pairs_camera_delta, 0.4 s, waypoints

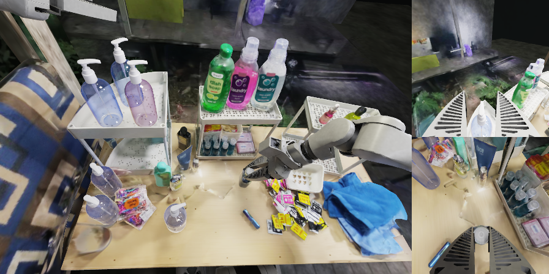R 160 135 697, -50 40 77, 24 -78 57, 31. L -231 -274 396, 44 -32 84, 83 49 -24, 65. Camera 753, 10 -57 -82

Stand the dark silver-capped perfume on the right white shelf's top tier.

R: position x=+0 y=-2 z=-2 rotation rx=-0.1 ry=-0.3 rz=+0.1 grip=-31 | L: position x=+0 y=+0 z=+0 grip=+1
